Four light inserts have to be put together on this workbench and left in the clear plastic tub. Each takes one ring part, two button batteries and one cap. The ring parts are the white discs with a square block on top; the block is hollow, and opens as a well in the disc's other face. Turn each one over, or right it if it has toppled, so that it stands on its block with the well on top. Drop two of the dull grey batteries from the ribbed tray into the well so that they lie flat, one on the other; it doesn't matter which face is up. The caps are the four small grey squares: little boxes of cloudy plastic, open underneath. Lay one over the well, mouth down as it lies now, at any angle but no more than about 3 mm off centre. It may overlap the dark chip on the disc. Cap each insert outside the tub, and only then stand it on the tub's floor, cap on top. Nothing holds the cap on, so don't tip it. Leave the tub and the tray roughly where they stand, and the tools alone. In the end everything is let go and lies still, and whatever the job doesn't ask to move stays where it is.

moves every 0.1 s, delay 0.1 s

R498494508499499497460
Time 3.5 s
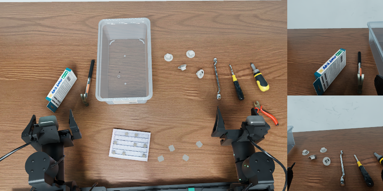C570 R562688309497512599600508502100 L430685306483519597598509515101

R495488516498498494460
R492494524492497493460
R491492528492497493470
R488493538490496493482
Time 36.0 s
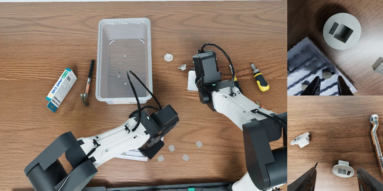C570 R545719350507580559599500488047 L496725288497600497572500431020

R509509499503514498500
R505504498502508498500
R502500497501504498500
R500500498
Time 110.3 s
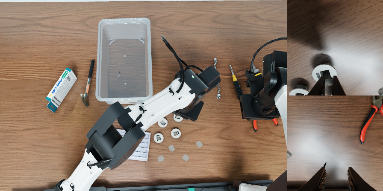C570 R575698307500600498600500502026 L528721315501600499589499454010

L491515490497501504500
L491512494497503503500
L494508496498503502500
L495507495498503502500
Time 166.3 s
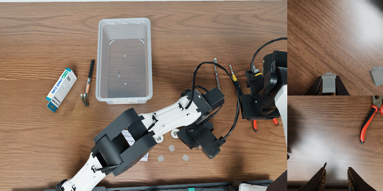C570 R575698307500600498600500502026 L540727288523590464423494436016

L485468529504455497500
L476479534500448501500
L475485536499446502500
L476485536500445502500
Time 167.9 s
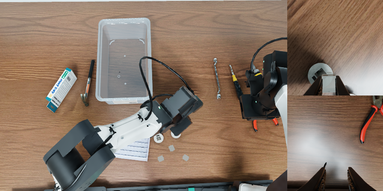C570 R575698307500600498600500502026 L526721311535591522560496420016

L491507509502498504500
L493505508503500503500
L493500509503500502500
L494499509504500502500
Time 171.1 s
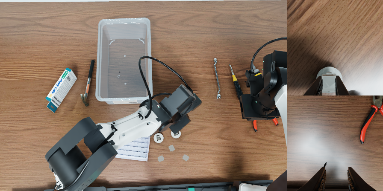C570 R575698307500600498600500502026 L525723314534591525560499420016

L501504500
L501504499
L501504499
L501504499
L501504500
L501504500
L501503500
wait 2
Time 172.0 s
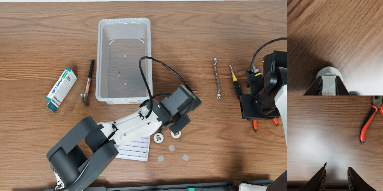C570 R575698307500600498600500502026 L525724314534591524560499420016

hold
hold
L502499500
L502498501
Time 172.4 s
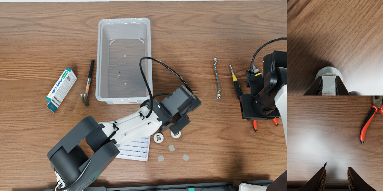C570 R575698307500600498600500502026 L525725314533591524560499420016

L501498501
L501498501500500499532
L501498501500500499532
L501498501501500500517
L501498500
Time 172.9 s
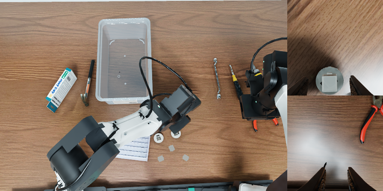C570 R575698307500600498600500502026 L525725314534591524560499420046

L501498500
L502498500
L502498500
L502498499
L502505500
L502512500499501501500
L500513498
L499508498
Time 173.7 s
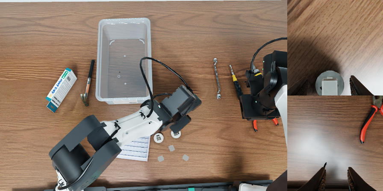C570 R575698307500600498600500502026 L526727314533591524560499420047

hold
hold
hold
hold
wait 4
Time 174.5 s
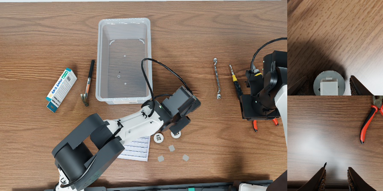C570 R575698307500600498600500502026 L525728314532592523559499420047

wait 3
L501499500501500499482
L501498500501499499482
L501499500500500499491
hold
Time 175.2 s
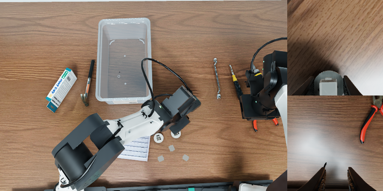C570 R575698307500600498600500502026 L525728314533592523559499420032

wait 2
L500498500
L500497500
L505476503502500498500
L509454507504500495500
L510433508505500494500
L510418508506500493500
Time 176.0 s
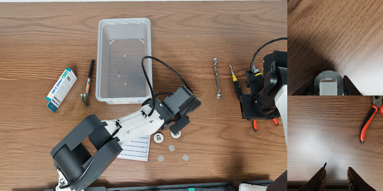C570 R575698307500600498600500502026 L525724314531593522559499420032

L505415508505497494500
L500420509504494494500
L491429519504489495500
L482436528503485495500
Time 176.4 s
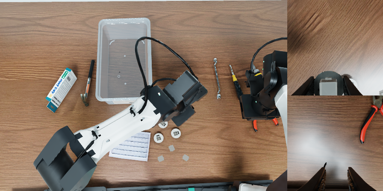C570 R575698307500600498600500502026 L526701315533591524561499420032

L471460543502479497500
L465481551502476498500
L460495554501474500500
L459503553499474501500
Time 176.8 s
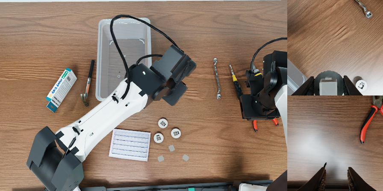C570 R575698307500600498600500502026 L517689329530590532575498434032

L459507553499474501500
L459505552500474500500
L459503552500474500500
L459502552500474500500
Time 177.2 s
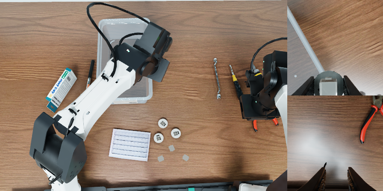C570 R575698307500600498600500502026 L504690346520590538590498456032

L459504552500473500500
L458505552500473501500
L460512550500474501500
L461517548500475500500
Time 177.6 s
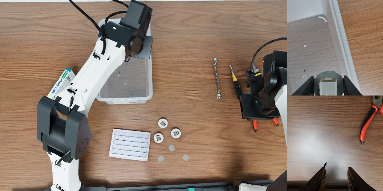C570 R575698307500600498600500502026 L491690364510590542598498480032

L468539535498479501500
L474557524497483501500
L485565511498489502500
L490571499496493503500
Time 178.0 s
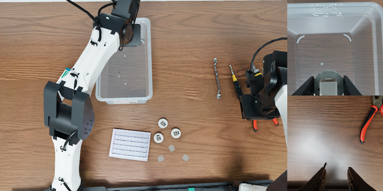C570 R575698307500600498600500502026 L482701377503590544600498499032

L492570493495495503500
L493566492495496503500
L494552492495497503500
L494540492496497502500
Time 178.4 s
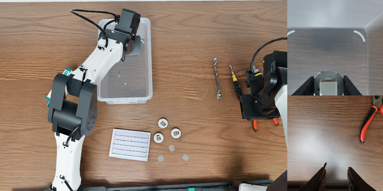C570 R575698307500600498600500502026 L481719377501590544600498502032

L497525493497499502500
L498518493497502502500
L498516493496502502500
L498516493496502502500
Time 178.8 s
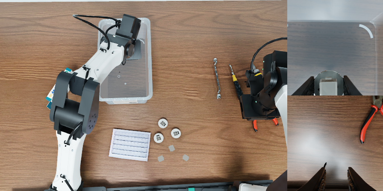C570 R575698307500600498600500502026 L481723377500590543600499502032

L498515493496501502500
L498515493496500501500
L498515494496500501500
L498515493496500501500
L498515494496500501500
L498515494497500501500
L498515494497500501500
L498515493496500501500
L498515493496500501500
L498515493496500501500
L498515493496500501500
L498517492496500502500
L497519491495500502500
L497521490495500502500
L497522490494500502500
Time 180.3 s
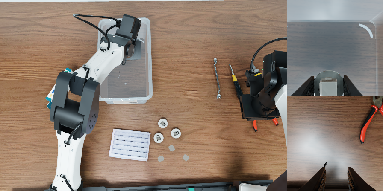C570 R575698307500600498600500502026 L481724377500590543600499501032

L497521490495500502500
L497519491495500502500
L498515492496500501500
L498513493497500501500
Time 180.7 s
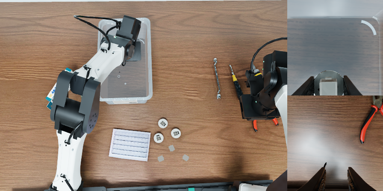C570 R575698307500600498600500502026 L480725376500591542600500501032

L498511494
L499508495498500501500
L499508496
L499508496
L499508495
L499508496
L499508496
L499508496
L499508496
L499508496
L499508496
L499508496
L499508496
L499506497
L500505498
L500504498
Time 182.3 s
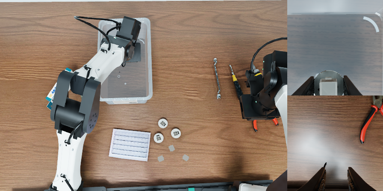C570 R575698307500600498600500502026 L480726376500591541600500501032

L500504498
L500504498
L500504498
L500504498
L500503499
L500502500
L500502500
L500502500
L500502500
L500502500
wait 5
L502492503502500499517
L503482507504500499517
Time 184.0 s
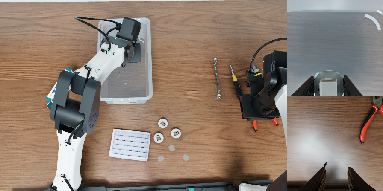C570 R575698307500600498600500502026 L480727375500591541600500501035

L503471508504500499510
L503460509505500498500
L503447510506500498500
L503438509506500498500
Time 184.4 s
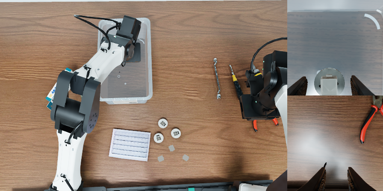C570 R575698307500600498600500502026 L480725375499592539600501501049

L505418508508499497500
L506401508510498496500
L509389501512496495500
L511385494513495495500
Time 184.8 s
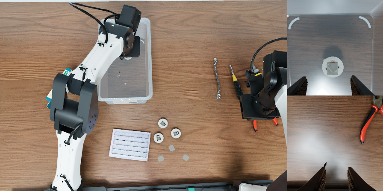C570 R575698307500600498600500502026 L479712374497594534600503501049

L520414469509493496500
L529444447506492496500
L533471433504490496500
L533486430503488496500
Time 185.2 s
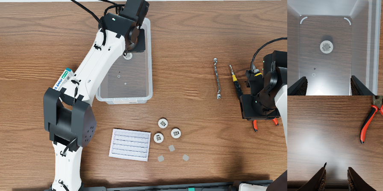C570 R575698307500600498600500502026 L486694363497593537600502505049

L530490433504486496500
L528489434504485495500
L525487436504485495500
L523487437504485495500
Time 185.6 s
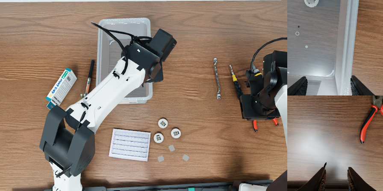C570 R575698307500600498600500502026 L497697339493594533599504511049

L521488440504485495500
L521489443504485495500
L522490442504485495500
L524491438504485495500
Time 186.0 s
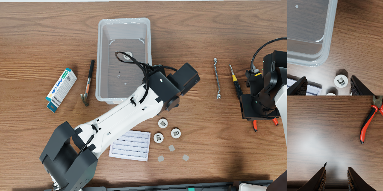C570 R575698307500600498600500502026 L506700319489594532598504520049

L525499436503485496500
L525506436503484496500
L523522446503484495500
L520538454502485496500
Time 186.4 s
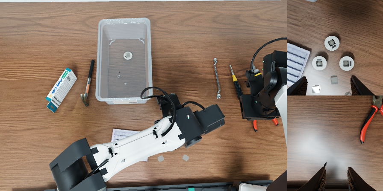C570 R575698307500600498600500502026 L515702297488594531596504527049

L509554471500488497500
L502559484499491498500
L496544492499493499500
L496529494499496500500
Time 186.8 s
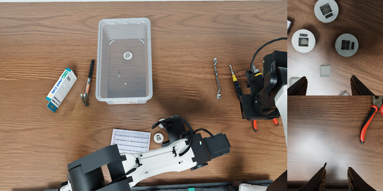C570 R575698307500600498600500502026 L519721288487594531594501535049

L499511495499497498500
L500502495
L500498495
L500497495
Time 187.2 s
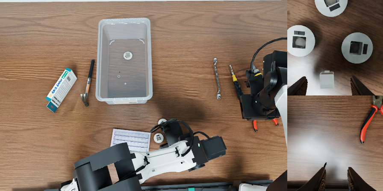C570 R575698307500600498600500502026 L518727288486594530593502537049

L500497497499500499500
L499497499499502500500
L499497499
L499497499
L500497498
L500497498
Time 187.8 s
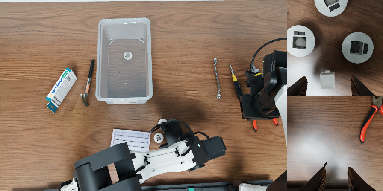C570 R575698307500600498600500502026 L518727288486594530593502536049

L500497498
L500497498
L500497498
L500497498
L500497498
L500497499
L500496499
L500496500
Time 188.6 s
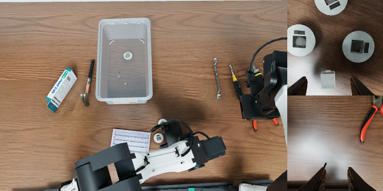C570 R575698307500600498600500502026 L518727288486594530593503536049

L501496500
L501496500
L502496500
L501501500500500499481
L500507500500500499481
L500506500500500499491
L499504500
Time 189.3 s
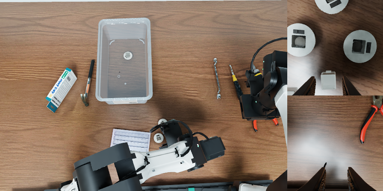C570 R575698307500600498600500502026 L518728287486595530593502536030

hold
hold
hold
hold
hold
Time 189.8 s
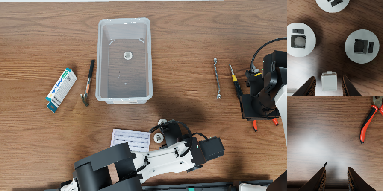C570 R575698307500600498600500502026 L518728287486595530593502535030

hold
L500501500500500500481
L500501500500500500481
L500500500500500500491
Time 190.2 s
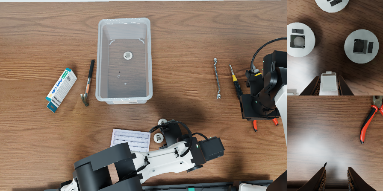C570 R575698307500600498600500502026 L518729287487595530593502535018

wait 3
L500499500500500500507
L500498500
L504479506501502498500
L508459512503504496500
L501459530503518495500
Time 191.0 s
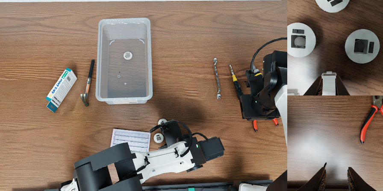C570 R575698307500600498600500502026 L517728287485595529594504534016

L495462549503532493500
L484472557503540498500
L477484552502545504500
L488496532501536505500
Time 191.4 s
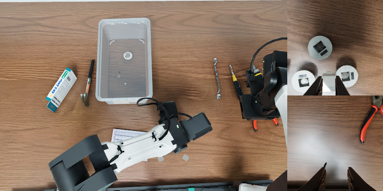C570 R575698307500600498600500502026 L514719302500594534599496511016

L495502514500526504500
L501501503500516502500
L502498500500509500500
L500501500499504501500
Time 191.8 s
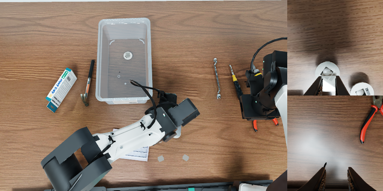C570 R575698307500600498600500502026 L512721308504595532599500486016

L498507499498502502500
L499506500
L499505500
L499503501
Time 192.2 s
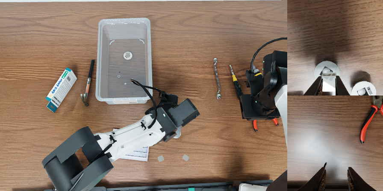C570 R575698307500600498600500502026 L512722308504595531599501483016

hold
hold
L499501501
L499501501
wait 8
L500502503
L499505505
L499505504
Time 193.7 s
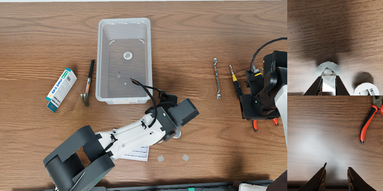C570 R575698307500600498600500502026 L511723308503595530599502484016

L501502502
hold
hold
L501500500501501499532
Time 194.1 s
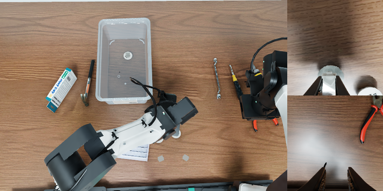C570 R575698307500600498600500502026 L511724309503595530599502484016

L501500501501501499532
L500501499500500500516
hold
hold
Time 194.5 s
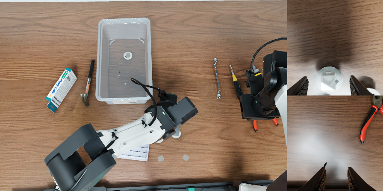C570 R575698307500600498600500502026 L511724309504595531599501483046

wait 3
L499505499
L499510499
L499512499
L498512499
L499507499
L500503499
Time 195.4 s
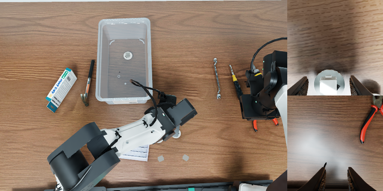C570 R575698307500600498600500502026 L511727309504595530599502483046

hold
hold
hold
L500501500500500499482
L500501500500500500482
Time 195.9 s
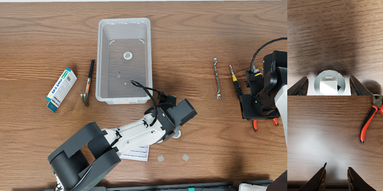C570 R575698307500600498600500502026 L511728309504595530599502483042

L500500500500500500491
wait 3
L500499500
L500498500
L504478503502500498500
L509458507503500495500
